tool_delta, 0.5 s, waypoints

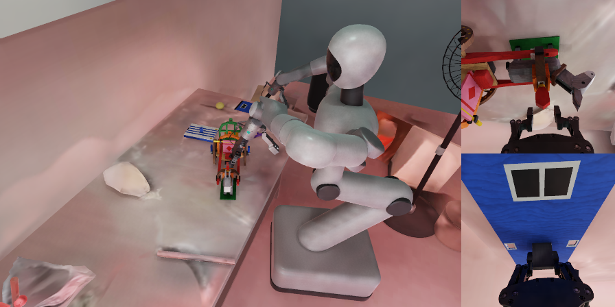R 183 984 1564, -45 87 22, -45 0 -89, 30. L 5 811 885, -42 91 2, -5 -1 -100, 34. Camera 1016, 0 66 75, 100 0 0

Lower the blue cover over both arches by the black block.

R477499461500500500470 L500500500500500500501
